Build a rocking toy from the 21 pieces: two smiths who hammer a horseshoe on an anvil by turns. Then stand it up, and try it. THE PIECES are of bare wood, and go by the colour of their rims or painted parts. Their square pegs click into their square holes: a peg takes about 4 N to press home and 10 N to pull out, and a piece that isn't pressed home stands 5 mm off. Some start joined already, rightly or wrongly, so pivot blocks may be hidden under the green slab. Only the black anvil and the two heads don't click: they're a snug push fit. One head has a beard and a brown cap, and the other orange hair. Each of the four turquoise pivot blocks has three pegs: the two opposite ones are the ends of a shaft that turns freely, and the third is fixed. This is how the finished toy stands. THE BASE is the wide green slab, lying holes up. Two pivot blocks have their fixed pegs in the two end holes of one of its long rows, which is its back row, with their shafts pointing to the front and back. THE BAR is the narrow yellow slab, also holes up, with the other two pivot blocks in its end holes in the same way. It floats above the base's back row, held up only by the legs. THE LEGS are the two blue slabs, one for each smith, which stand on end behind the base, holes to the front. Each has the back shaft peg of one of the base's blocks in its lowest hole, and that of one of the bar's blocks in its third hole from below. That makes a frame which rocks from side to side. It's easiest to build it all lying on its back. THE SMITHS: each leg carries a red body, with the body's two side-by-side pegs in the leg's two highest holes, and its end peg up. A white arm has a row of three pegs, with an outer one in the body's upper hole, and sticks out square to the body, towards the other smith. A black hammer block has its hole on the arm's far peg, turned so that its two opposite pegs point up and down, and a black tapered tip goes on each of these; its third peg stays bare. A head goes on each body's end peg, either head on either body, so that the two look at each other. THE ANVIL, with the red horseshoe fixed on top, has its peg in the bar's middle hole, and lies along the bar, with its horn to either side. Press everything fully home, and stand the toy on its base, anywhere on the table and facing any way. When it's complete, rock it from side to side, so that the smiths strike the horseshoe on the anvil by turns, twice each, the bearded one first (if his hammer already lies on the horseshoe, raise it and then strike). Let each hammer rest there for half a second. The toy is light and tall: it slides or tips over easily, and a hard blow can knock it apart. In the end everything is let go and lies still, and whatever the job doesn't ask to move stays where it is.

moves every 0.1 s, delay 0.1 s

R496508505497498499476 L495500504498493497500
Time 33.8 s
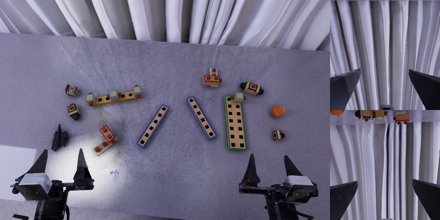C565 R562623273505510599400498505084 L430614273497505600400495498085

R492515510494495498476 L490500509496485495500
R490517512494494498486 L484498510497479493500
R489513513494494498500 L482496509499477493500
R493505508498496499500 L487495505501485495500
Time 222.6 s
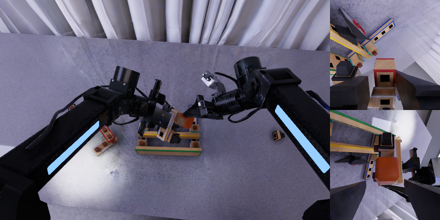C565 R514627303422563500440425472058 L500637308571569515536446576031

R524491496505493499500
R524496496506491499500 L497490501497493500490
R524499497507490498500 L493481504494486501490
R525501497507490497500 L491477506492481501490
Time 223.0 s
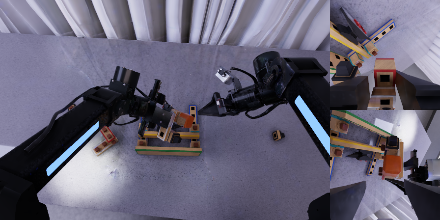C565 R524624302423564499441429461058 L499634308569570518531449580031

R525502497507490497500 L491479506491480501490
R525503497507491497500 L491485505490480501490
R525504496507491497500 L491486505491480501490
R525505497507491497500 L491489505491479501490
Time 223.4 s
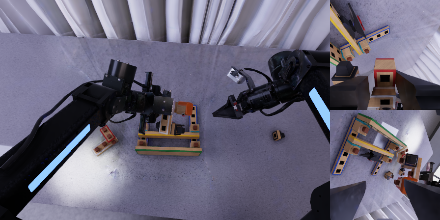C565 R533625302427568497443436448058 L496628311562574526511459591031

R525505497507490497500 L491490506491479501490
R525507497507490498500 L490493506491479501490
R524507497507491498500 L490495506492480501490
R524508497507491498500 L490497506492480501490
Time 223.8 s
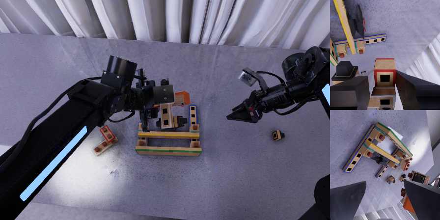C565 R543628302430571496447444436058 L493627314552579532487470594031

R524509498507491497500 L490497506492480501490
R524510497507491497500 L490499506492479501490
R524510497507491498500 L490502507492479501490
R524510498507491498500 L491506507492479502490
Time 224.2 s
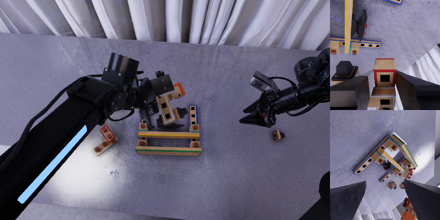C565 R553631302434575496452454425058 L489627316542583536464479591031

R525511498506491498500 L490507507492480502490
R524511497506490498500 L490507506492480502490
R524511497506491498500 L489507507492479502490
R523511497506491498500 L490508507493479502490
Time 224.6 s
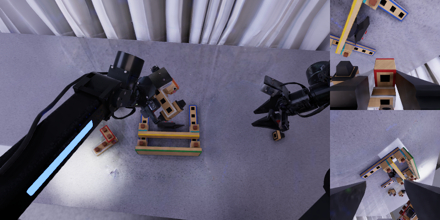C565 R563636302437578496459463417058 L486630318531589535442488581031

R524512497506491498500 L490509506493479502490
R524513497506491498500 L489510507492480502490
R524514498507491498500 L489511507492480502490
R523514499507491498500 L488514506492479502490
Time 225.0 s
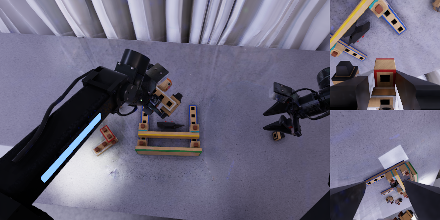C565 R573641301441581496467472410058 L483634320520593531424494565031

R524515499507491498500 L488516506492479502490
R524516499507491498500 L488518507493479502490
R524517498507491498500 L488520507493479503490
R523518499506491498500 L487523507492479503490
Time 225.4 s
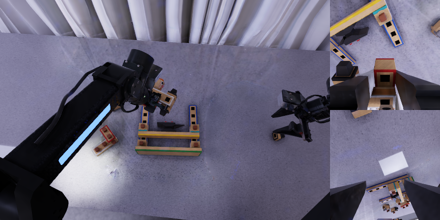C565 R583647301445583498477482404058 L479641322511596525410499544031

R523519499506491498500 L487525506492480503490
R522520499506492498500 L486528506492480503490
R522521498506492498500 L487530506493480503490
R519519499506493498500 L489531505494483503490
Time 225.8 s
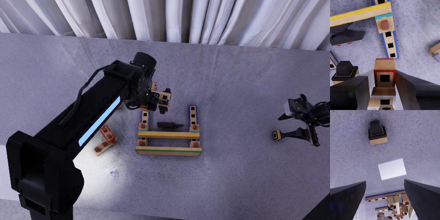C565 R592655301448586500486492401058 L476653324504599515402501521031

R515516499504494499500 L490528504496486503490
R510512498503495500500 L492522504497490503490
R506509498502496501500 L493516505499493503490
R506508498501497501500 L494509505500496502490
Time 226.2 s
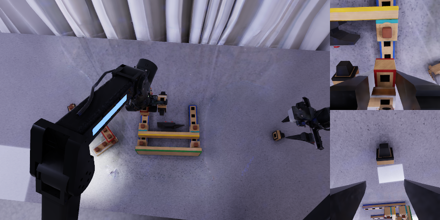C565 R598660301450587502493498400058 L474662324501600509400501507031

R505509498501498501500 L494505504501498502490
R504508497500498500500 L495503504
R503507497500498500500 L496503503
R502507497 L496504502
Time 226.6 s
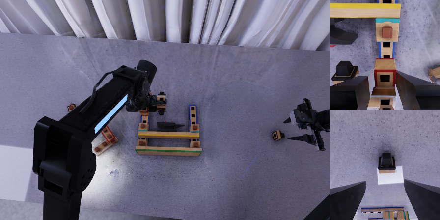C565 R600663301452588502497501400058 L474663325501600510400501505031

R503506497500499501500 L496504502
R503506497501499501500 L496504502
R502504497 L496503502
R499503497 L496502502
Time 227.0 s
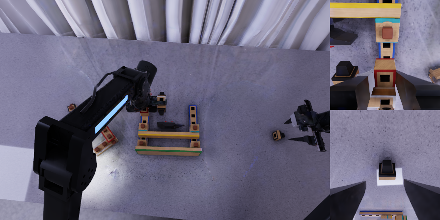C565 R603664301453588504498503400058 L474664325501600510400501505031

R497502497 L496502502
R496501497 L496502502
R496501497 L496501502
R496501497 L497500501
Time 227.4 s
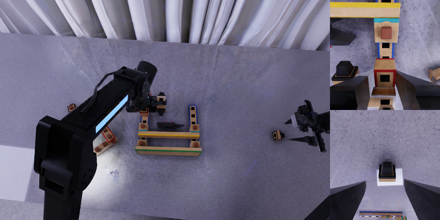C565 R603665301452588504498503400058 L473664325500600510400500504031

R497500498 L498500501
R497500498
R498500499
hold
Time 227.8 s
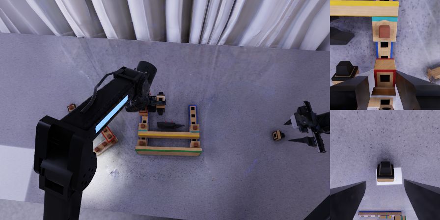C565 R602665300452588502498502400058 L473664325499599510400499504031

hold
hold
hold
hold
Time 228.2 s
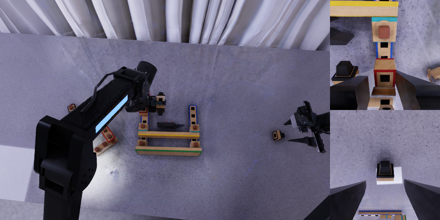C565 R602665300451587503498502400058 L473665325499599510400499505031

L501503500
L501506500500500499490
L501505500
L501504500
L502502500
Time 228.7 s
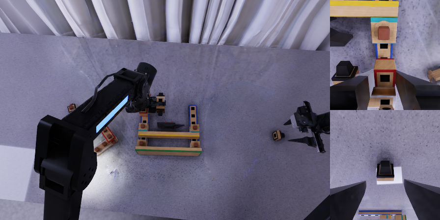C565 R602665300451587503498502400058 L473666325500599511400499504031

L502502500
L502502499
L502502499
L501502499
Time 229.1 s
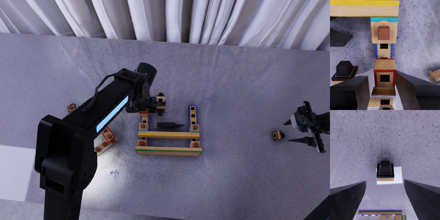C565 R602665301451587503498502400058 L473666326500599510400499504031

L501502499
L501502500
L501502500
hold
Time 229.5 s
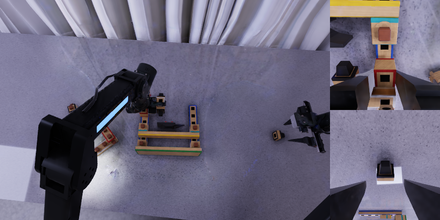C565 R602665301451587503498502400058 L473667325500599510400500504031

L501501500
L501502500
L500503499
L500504498498500500490
L500504498
L500501498
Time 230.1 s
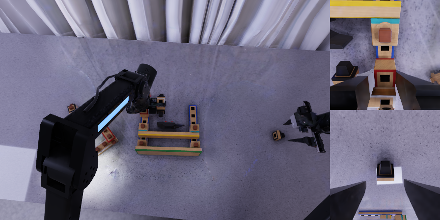C565 R602665301451587503498502400058 L473668325500600509400500505031

hold
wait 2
L500501500
L500504500501500500490
L499510496499500500490
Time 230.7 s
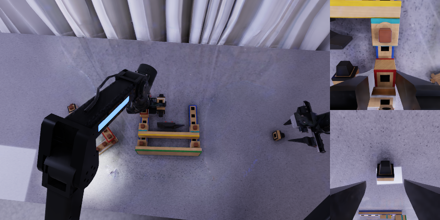C565 R602665301451587503498502400058 L473668325500600509400500505031

L498514493497500500490
L498516492496500501490
L497518489494500501490
L497519487493500501490
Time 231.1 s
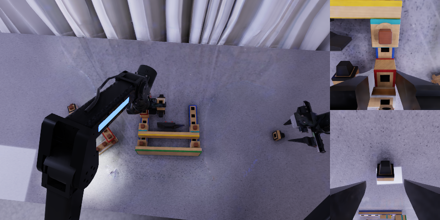C565 R602665301451587503498502400058 L473670325500600509400500505031

L496519485493500502490
L495519484493500502490
L495521482492500502490
L495523481491500502490
L495524480490500502490
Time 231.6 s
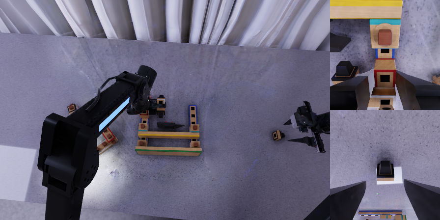C565 R602665301451587503498502400058 L473670325500600509400500505031

L495524480491500502490
L495523480491500502490
L495523481491500502490
L495523480491500503490
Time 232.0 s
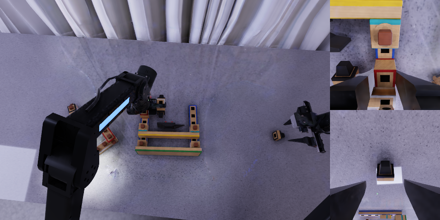C565 R602665301451587503498502400058 L473670325501600509400500505031

L495523480491500502490
L495523480491500502490
L495523480491500503490
L495523480491500503490
L497512490495500501490
L500500500500500500490
L500502498499500500523
L499504497499500500523
L499504497499500500517
L499503498
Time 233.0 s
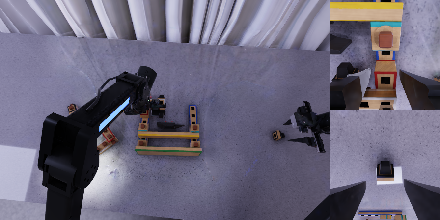C565 R602665301451587503498502400058 L473671324501600508400501505053

hold
hold
hold
hold
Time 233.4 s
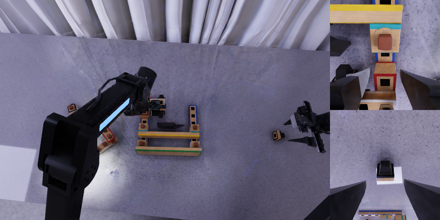C565 R602665301451587503498502400058 L473671324501600508400501505053

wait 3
R500501500 L500492499
R500503500 L500483498
R500505500 L500472497
R500506500 L500465497
R500504501 L492471496499508503500
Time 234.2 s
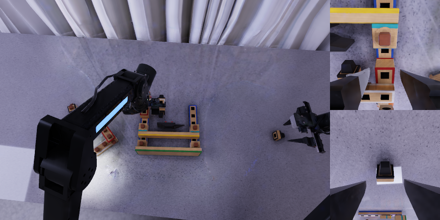C565 R602666300451587502498502400058 L473663324501600508400501505053

R500502501 L484478496498515506500
L478484497498520508500
L478484498498521508500
L480483498498522508507
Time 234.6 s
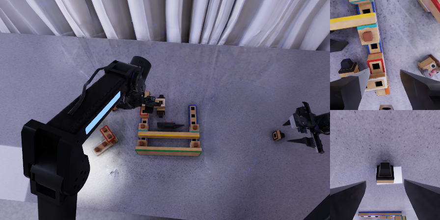C565 R602666301451587503498502400058 L467657323495600507403494525053

L480484498498522508507
L479486498498522507500
L479487499498522507500
L479488499498522508500
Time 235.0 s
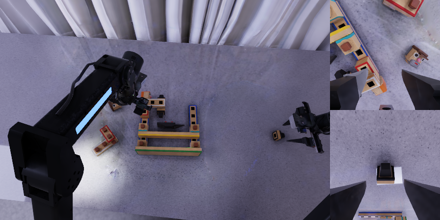C565 R602666301451587503498502400058 L460652323489599507415487550060

L480489498498522508500
L480490498498522507500
L480491498498522507500
L480493499498522507500
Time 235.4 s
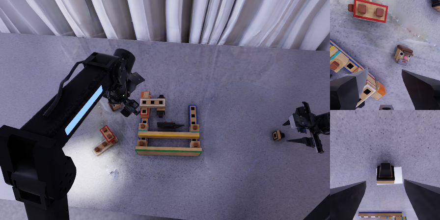C565 R602666301451587503498502400058 L453649323481598508433481571060

L481493500499522507500
L482494500499522507500
L481493501499522507500
L482494501499522507500
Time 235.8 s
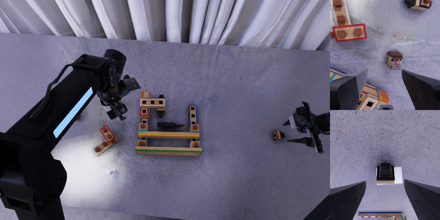C565 R602666301451587503498502400058 L446648322475596512456477587060

L481495501498522507500
L482495501498522507500
L481495500499522507500
L482495501499522507500
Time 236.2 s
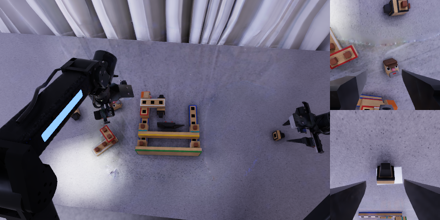C565 R602666301451587503498502400058 L438647322471594518483477596060

L482496502499522506500
L482497502498522506500
L482497501498522507500
L483497501499522507500
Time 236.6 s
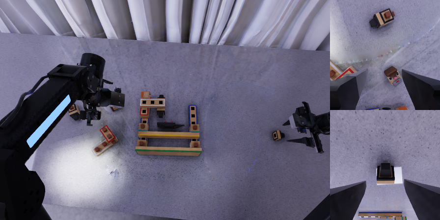C565 R602666301451587503498502400058 L431647322468592524510479597060

L483497501499522507500
L482498502499522507500
L482499502498522507500
L483500501498523507500
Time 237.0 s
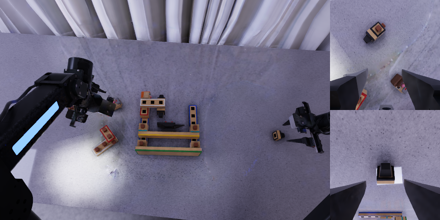C565 R602666301451587503498502400058 L423648321467589530537483591060

L483501501498523507500
L483502502499523506500
L484503502499522506500
L484504502499522506500
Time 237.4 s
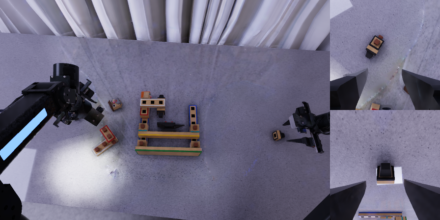C565 R602666301451587503498502400058 L415650321468587537561489578060

L485504502499523506500
L486505502499522506500
L488505502499519506500
L491504502499516505500
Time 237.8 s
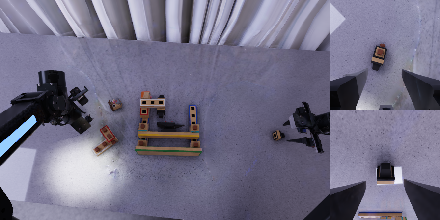C565 R602666301451587503498502400058 L408653321471586543579496561060

L493503502499513503500
L495503501499510502500
L496505500499509502500
L496506500499508502500
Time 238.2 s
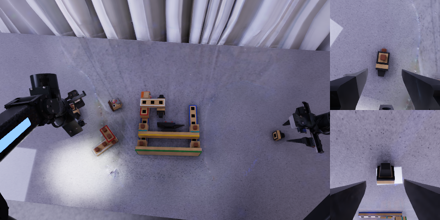C565 R602666301451587503498502400058 L405654321473585546586500550060

L496506500499508502500
L496505500499508502500
L499503500499505501500
hold
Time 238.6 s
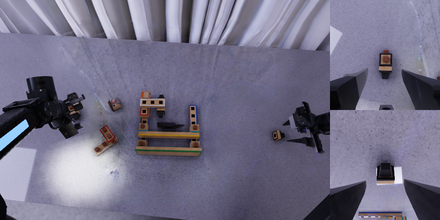C565 R602666301451587503498502400058 L403655321475584548590503543060

L502502500
L502502500
L502501500
hold
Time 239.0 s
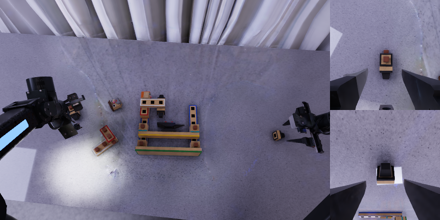C565 R602666301451587503498502400058 L403655321475584548590503543060

hold
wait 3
R498504500 L499515502
R497506499 L498526504
R497507500 L497529504
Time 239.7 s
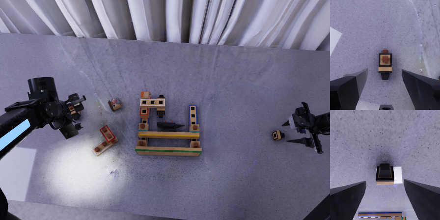C565 R601668300451587502498501400058 L403661321476585547591503542060

R498505501 L497522505
R499502502 L497510505
R497505502 L496508505
R495508502 L495509506
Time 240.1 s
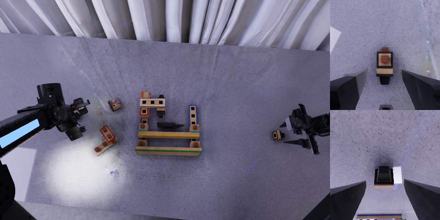C565 R600670300451587502498501400058 L403667323476585547591503542060

R495508502 L496510506
R496506502 L496508505
R498504502 L497503504
R499502502 L497503503
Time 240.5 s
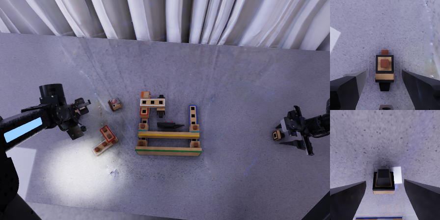C565 R598673300451587502498501400058 L402670324476585547591503542060

R498503502 L497505504
R498503502 L497506503
R498502502 L497504503
R499501501 L497503503
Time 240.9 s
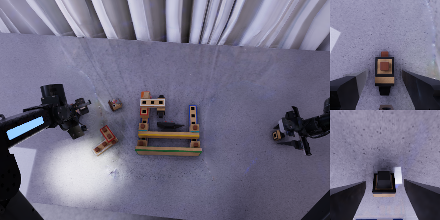C565 R597675300451587502498501400058 L401672326476585547591503542060

R499501501500500500460 L498502502501500500460
R500500502500500500460 L498502501501500500460
R500500502500500500474 L498501501501500500472
R500500500500500500488 L499501500500500500488
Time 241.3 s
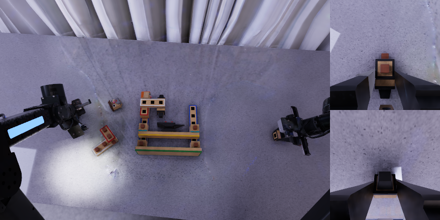C565 R597675301451587502498501400031 L401672326476585548591502542031

R500500500500500500488 L499501499500499500488
R500500500500500500488 L499501499500499500488
hold
R500494500 L500494500
R500488500 L500488500
R500480500 L500480500
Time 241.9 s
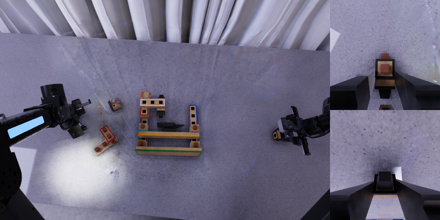C565 R597674300451587502498501400031 L401672326476585547591502542031

R500474501 L500473501
R491478500499502501490 L506478500502495494490
R481486498496503502490 L512486497503489489490
R475490497495504503490 L517490496503486485490
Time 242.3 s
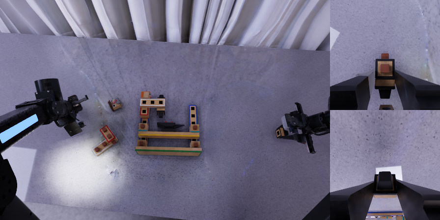C565 R595668301450587501497500400031 L402665326477585547589499545031

R475490498495505503490 L518490496503485484490
R477489499496506503490 L518489497503484484490
R477489499496506503490 L517489497502484484490
R477490499496506503490 L518489497502484484490
